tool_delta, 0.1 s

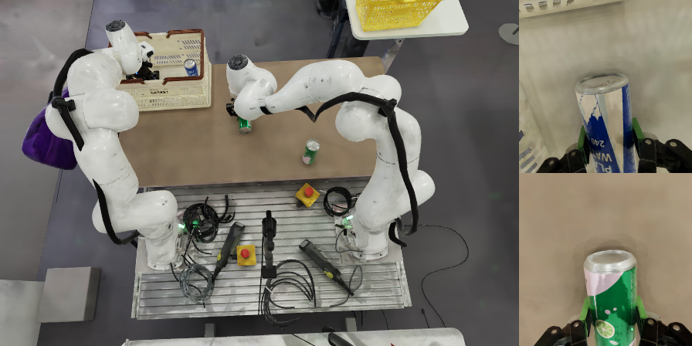R -83 1152 703, 1 100 -1, 100 0 5, 54. L -513 1144 857, 1 100 -1, 100 -1 5, 54. Camera 1177, -2 93 36, 100 2 0

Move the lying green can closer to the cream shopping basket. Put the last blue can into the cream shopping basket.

R500500500500500500460 L500500500500500500460
